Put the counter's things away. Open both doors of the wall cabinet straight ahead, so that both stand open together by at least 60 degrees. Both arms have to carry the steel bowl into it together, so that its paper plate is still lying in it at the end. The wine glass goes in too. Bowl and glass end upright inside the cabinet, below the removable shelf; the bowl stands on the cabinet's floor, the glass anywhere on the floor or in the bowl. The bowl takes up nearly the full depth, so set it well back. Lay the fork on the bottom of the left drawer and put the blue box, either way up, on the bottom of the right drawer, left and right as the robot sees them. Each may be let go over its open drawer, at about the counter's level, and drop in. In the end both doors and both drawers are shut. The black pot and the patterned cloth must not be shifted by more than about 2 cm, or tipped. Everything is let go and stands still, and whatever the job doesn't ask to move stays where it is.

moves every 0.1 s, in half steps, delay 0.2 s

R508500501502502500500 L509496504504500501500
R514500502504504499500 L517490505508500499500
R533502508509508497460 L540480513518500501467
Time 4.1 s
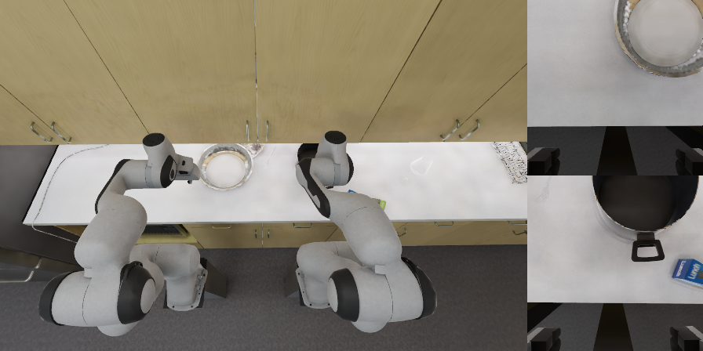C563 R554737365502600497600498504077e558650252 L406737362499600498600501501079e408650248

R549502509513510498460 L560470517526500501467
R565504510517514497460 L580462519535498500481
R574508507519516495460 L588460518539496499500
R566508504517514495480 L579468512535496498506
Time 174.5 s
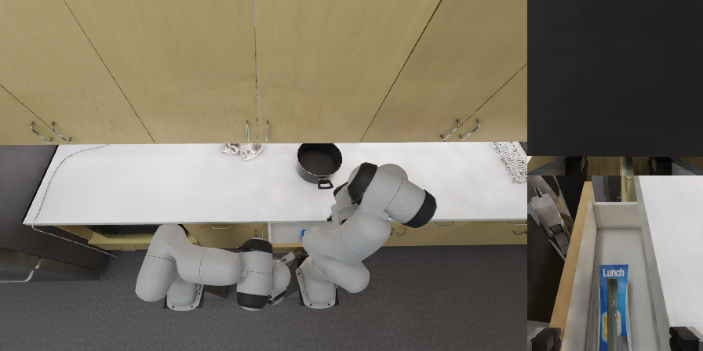C563 R578805334450587499498499600076e577650310 L544837309587499550501600500041e489717270

R513420527502502511500 L503502519
R512430523503502509500 L501504527500496502500
R509442516501502506500 L502504533
R507464507 L502506545498494500500
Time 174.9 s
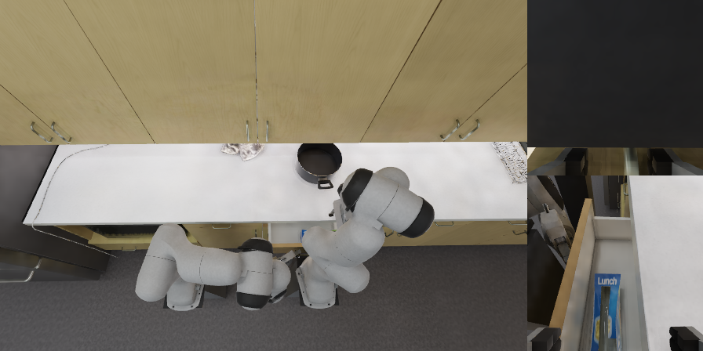C563 R579797337446584501496497600076e571647304 L544836311586499550501600501041e489717270

R504480501 L501506559498492498500
R503492496495502503500 L500508577501488496500
R501496492493502503500 L500508591501486492500
R503498492493502503500 L500510602504484491500
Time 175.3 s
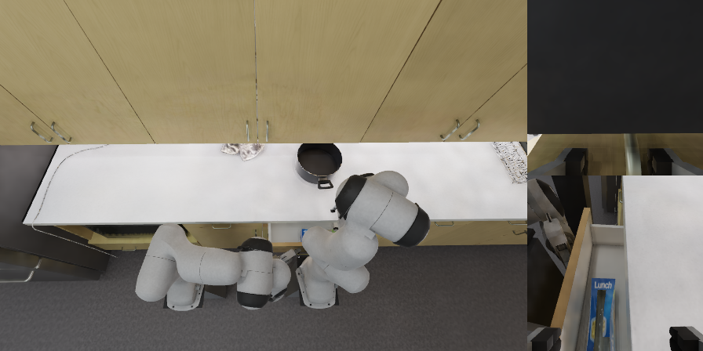C563 R579791339445583503496494600076e566645298 L544836314586499551500600502041e489718271

R503498494493502503500 L501512608504482489500
R503498496 L500514610504480487500
L500514612507480485500
L499516608507480483500
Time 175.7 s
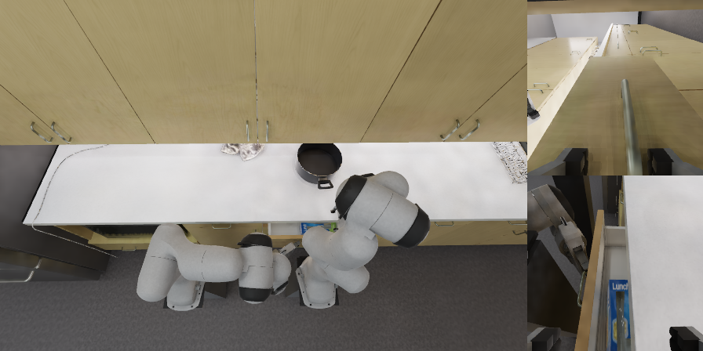C563 R579791338444583501496496600076e566645298 L543836324583496556502600504041e489719275

R501498504 L500516604507482483500
R501498504 L499516595507484483500
R501500504 L500518587505486485500
L501518575504488487500
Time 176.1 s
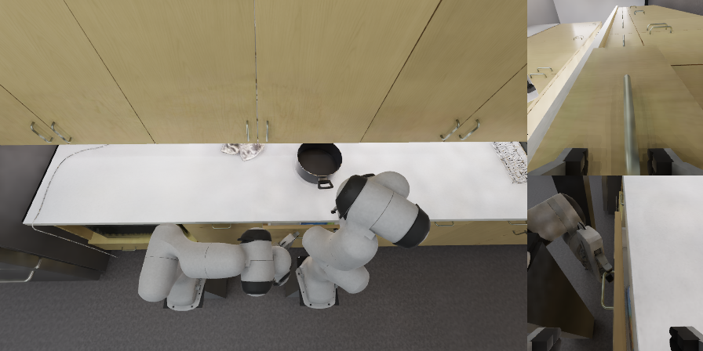C563 R579791338444583501497497600076e566645298 L543836337577491563505600508041e490723281

L500518567502490488500
L502518555502494490500
L502518547500496490500
L503518539499498492500
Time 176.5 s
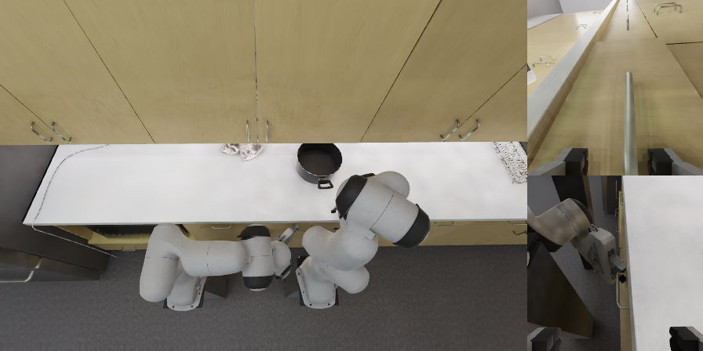C563 R580791338444583501497497600076e566645298 L543836345573487567508599511041e490725284

L502518535499500492500
L503518527499500494500
L502518523499500494500
L497518506497500493500
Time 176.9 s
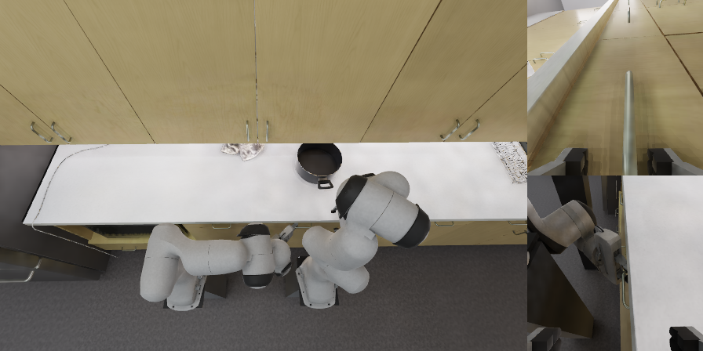C563 R580791338444583501497497600076e566645298 L543836349572486568509599512041e490727286

L493518493497500493500
L482518474497500493500
L475518461497500493500
L472516454497500493500
L471514456499502494500
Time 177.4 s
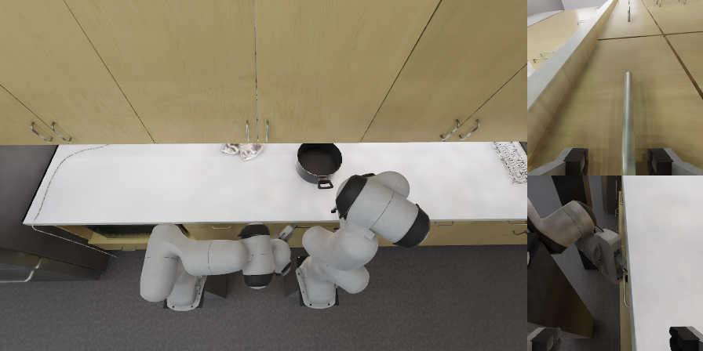C563 R580791338444583501497497600076e566645298 L542836349572485568509599512041e490727286

L472510462499502494500
L475508471499502494500
L478508478497500493500
L479508482497500493500
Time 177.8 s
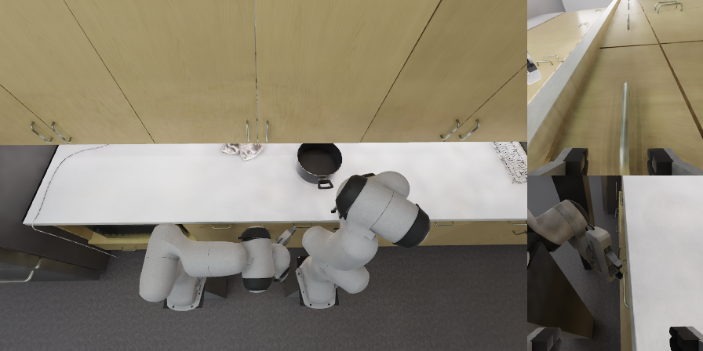C563 R580791338444583501497497600076e566645298 L539837342572485568509599512041e490727283

L484508487497500493500
L484506485497500495500
L485506483497500495500
L485506483497500493500
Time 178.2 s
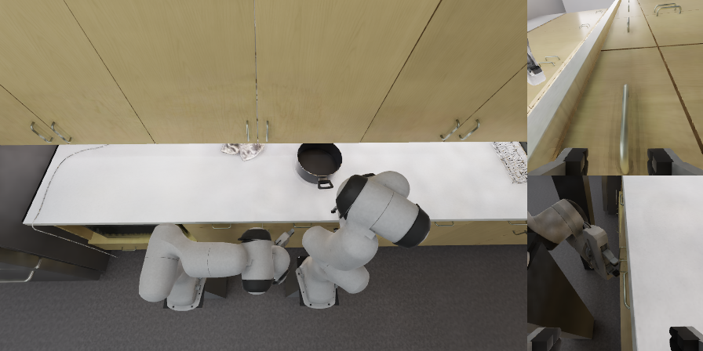C563 R579791338444583501497497600076e566645298 L537837340572485567509599512041e490727282

L486504485497500493500
L490504490497500493500
L491504494497500493500
L492504497497500493500
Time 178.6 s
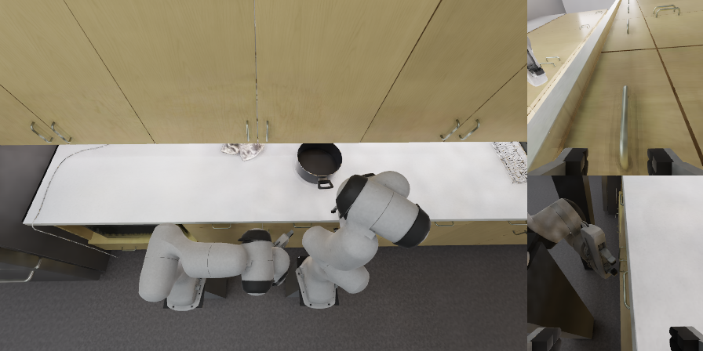C563 R580791338444583501497497600076e566645298 L536838338572485567509599513041e490727281

L494504497497500495500
L494504497497500495500
L494504497
L494504499
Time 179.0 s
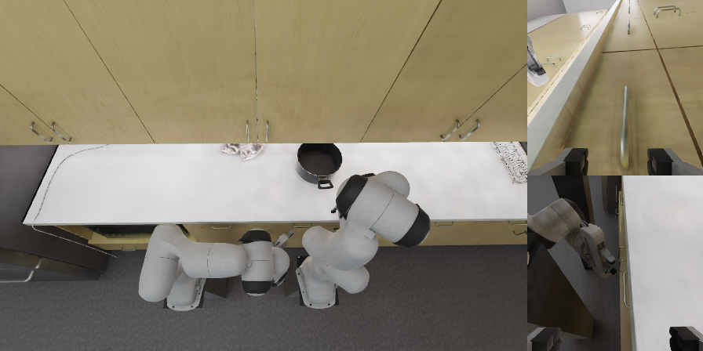C563 R580791338444583501497497600076e566645298 L536837338572485567510599512041e490727281

L496504499
L498504502
L499504504
L499504504
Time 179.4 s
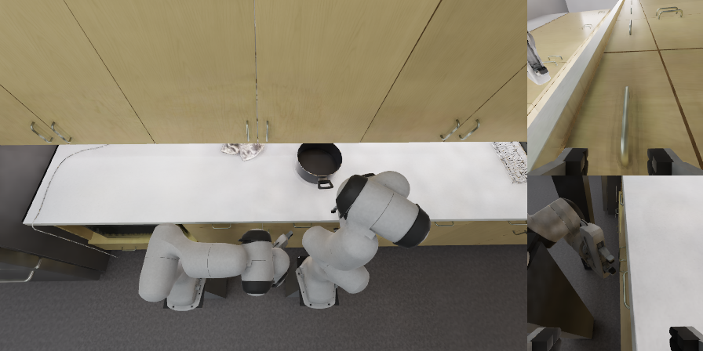C563 R580791338444583501497497600076e566645298 L535837337572484567511599511041e490727281

L501504504
L502502502
L504502501
L504502501
L504502499
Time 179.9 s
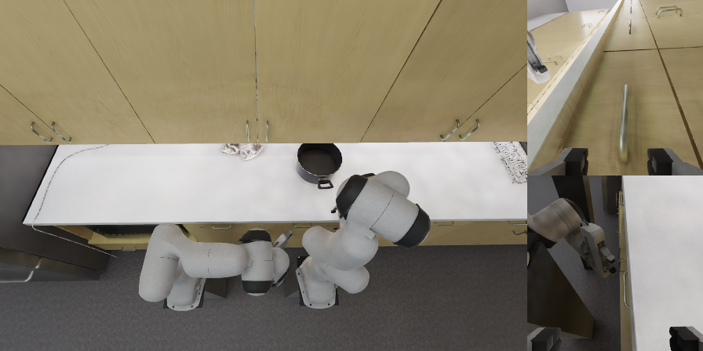C563 R579791338444583501497497600076e566645298 L534838338572484568511599511041e490728281

L504502501
hold
hold
hold
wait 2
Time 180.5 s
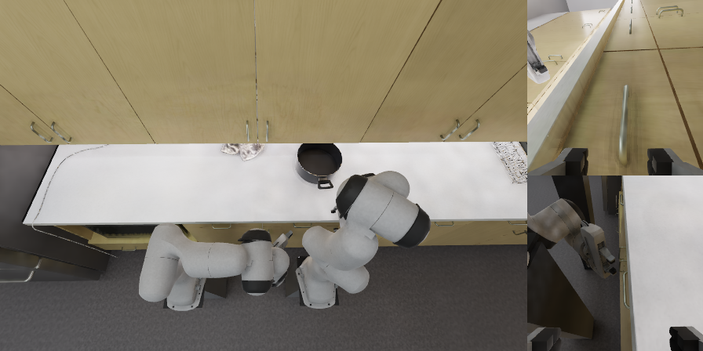C563 R579791338444583501497497600076e566645298 L535838338572484568511599511041e490728281

hold
hold
hold
hold
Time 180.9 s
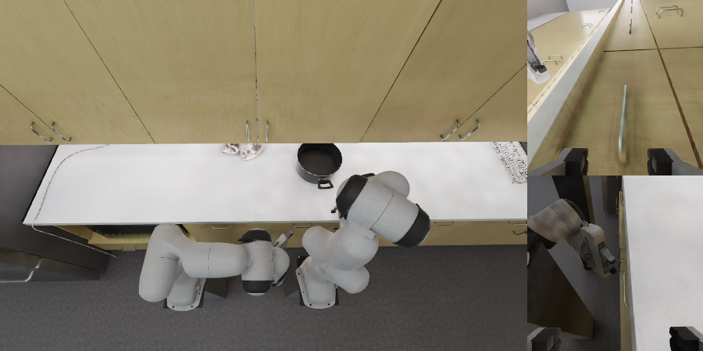C563 R579791338444583501497497600076e566645298 L535838338572484568511599511041e490728281

hold
hold
hold
hold
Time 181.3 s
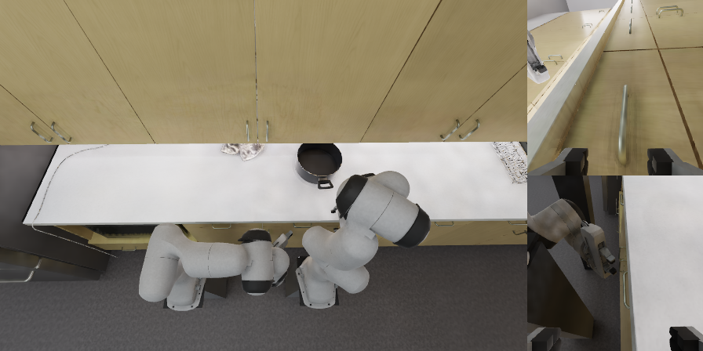C563 R580791338444583501497497600076e566645298 L535838338572484568511599511041e490728281

hold
hold
hold
hold
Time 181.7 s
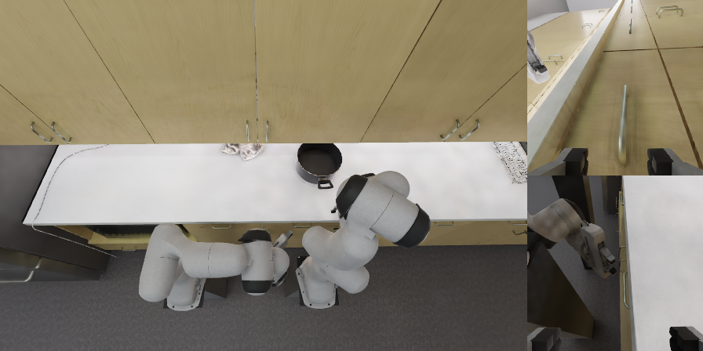C563 R580791338444583501497497600076e566645298 L535838338572484568511599511041e490728281

done
